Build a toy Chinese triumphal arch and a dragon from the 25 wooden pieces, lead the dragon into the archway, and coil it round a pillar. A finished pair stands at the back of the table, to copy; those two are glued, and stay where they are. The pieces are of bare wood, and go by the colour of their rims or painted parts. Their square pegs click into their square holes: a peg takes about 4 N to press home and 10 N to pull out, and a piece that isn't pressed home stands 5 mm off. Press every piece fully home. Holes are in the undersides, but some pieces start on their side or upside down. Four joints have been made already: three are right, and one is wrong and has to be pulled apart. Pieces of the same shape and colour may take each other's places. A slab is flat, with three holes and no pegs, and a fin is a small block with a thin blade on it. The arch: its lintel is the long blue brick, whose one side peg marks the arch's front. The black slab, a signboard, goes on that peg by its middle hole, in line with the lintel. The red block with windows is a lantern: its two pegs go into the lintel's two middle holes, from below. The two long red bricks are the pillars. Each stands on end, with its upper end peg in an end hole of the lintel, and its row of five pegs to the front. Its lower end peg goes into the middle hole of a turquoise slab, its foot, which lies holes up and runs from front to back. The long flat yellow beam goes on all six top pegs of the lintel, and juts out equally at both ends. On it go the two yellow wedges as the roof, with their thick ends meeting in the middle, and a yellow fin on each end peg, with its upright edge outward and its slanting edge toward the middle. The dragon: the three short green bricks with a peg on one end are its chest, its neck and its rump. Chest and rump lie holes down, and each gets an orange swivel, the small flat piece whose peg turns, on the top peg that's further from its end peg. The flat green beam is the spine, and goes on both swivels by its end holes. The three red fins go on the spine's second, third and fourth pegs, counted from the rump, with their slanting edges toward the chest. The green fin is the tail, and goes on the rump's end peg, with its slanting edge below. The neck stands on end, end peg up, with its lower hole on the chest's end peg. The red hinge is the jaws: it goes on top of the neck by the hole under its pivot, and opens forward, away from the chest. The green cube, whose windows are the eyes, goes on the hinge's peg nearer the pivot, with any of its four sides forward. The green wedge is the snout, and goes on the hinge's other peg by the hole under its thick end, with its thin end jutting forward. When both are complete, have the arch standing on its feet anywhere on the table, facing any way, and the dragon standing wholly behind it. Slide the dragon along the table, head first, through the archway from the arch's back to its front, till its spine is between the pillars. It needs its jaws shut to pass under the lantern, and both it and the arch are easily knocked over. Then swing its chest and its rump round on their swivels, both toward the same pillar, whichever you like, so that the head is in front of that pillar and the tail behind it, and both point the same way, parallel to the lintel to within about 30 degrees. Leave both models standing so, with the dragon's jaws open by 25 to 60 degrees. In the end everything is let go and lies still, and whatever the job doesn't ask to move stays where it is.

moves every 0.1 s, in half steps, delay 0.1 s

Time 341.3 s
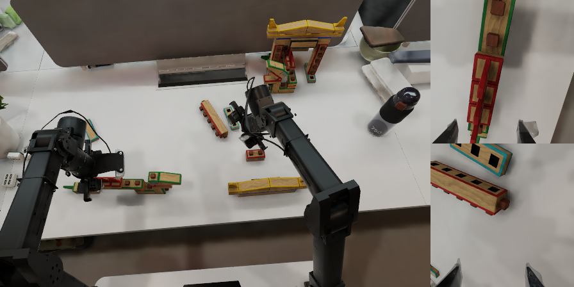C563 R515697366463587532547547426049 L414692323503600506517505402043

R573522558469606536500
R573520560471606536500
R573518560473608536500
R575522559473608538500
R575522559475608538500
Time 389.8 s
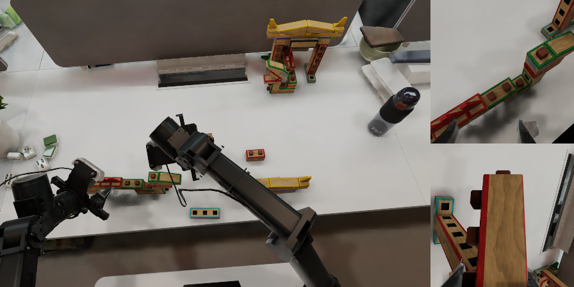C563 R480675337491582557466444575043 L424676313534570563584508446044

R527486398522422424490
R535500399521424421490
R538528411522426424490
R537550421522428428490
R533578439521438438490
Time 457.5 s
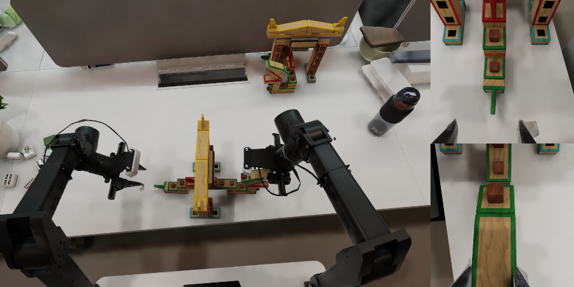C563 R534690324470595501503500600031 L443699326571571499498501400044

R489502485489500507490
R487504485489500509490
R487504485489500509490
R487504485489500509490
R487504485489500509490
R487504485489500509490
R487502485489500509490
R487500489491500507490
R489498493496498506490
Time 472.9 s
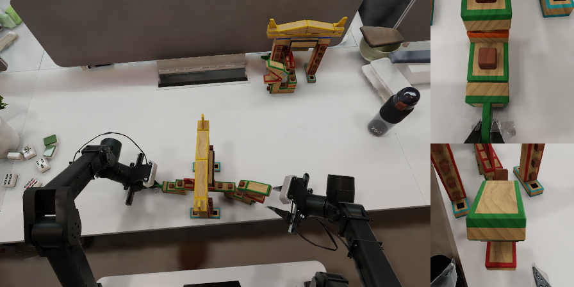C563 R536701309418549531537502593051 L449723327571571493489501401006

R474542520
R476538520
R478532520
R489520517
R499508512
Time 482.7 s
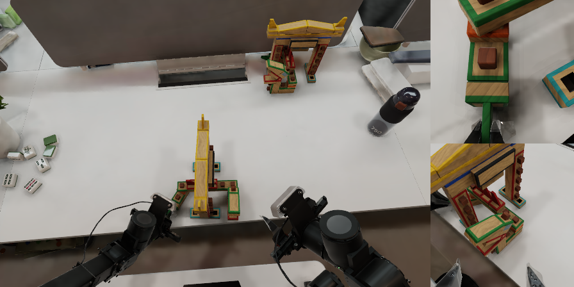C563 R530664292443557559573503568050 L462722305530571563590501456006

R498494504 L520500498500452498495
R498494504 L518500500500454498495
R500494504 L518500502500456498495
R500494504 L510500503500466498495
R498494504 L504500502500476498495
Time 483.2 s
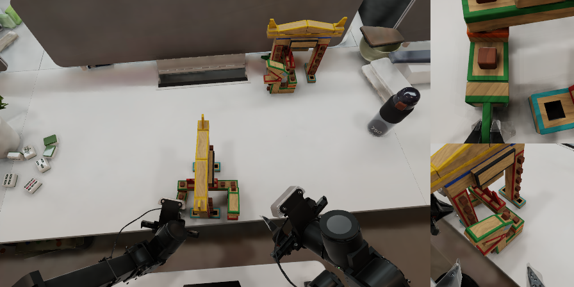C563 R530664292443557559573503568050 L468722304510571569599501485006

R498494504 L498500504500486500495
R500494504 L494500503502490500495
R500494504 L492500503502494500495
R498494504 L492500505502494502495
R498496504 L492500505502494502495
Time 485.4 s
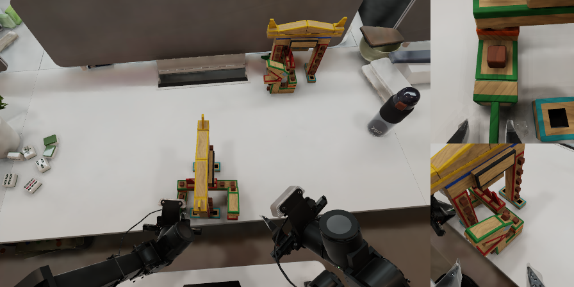C563 R530664292442557559573503569050 L467722304505572569600501492027

R500496502 L480430472498500502500
R500496502 L458414472492498503500
R500496502 L423414489483494507500
R500496502 L397424505475494508500
R500496504 L405442508475498506500
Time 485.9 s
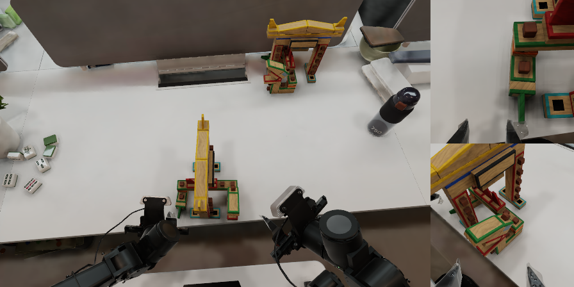C563 R530664292442557559573502569050 L456704301501575566600501497027

R500496504 L425452504480504502500
R500496502 L466476499486508501500
R500496502 L494490498494508501500
R500496502 L508500497498506500500
R500496502 L508498501
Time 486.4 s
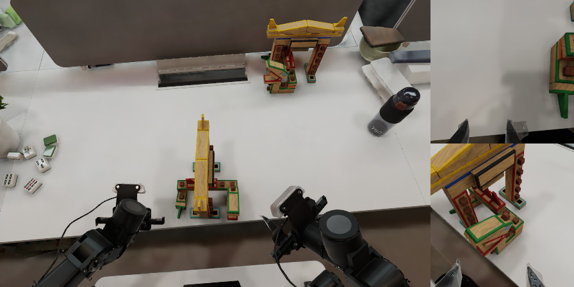C563 R530664292442557559573502569050 L443696302498582557600503499027

R500496502 L508496503
R500496502 L508496503
R500496502 L508496503
R500496502 L506496502
R500496502 L506496502
R500496504 L506496502
R500496504 L506496502
R500496504 L506496502
R500496502 L506496502
R500496502 L506496502
R500498502 L506496502
R502498502 L504498502
R502498502
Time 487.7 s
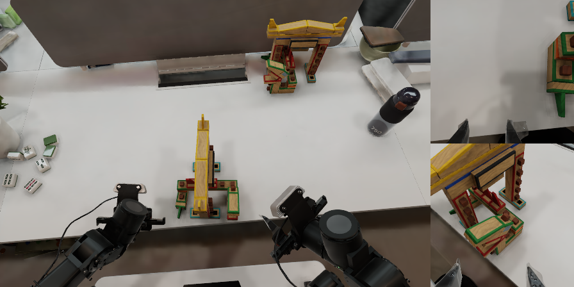C563 R530663292442557559573502569050 L444696302499582557600503498027

hold
hold
hold
hold
hold
hold
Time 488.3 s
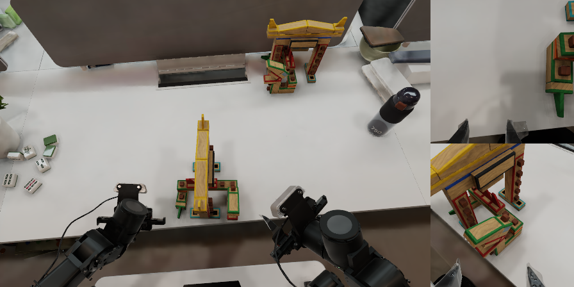C563 R530663292442556559573502569050 L444696302500582558600502497027

done
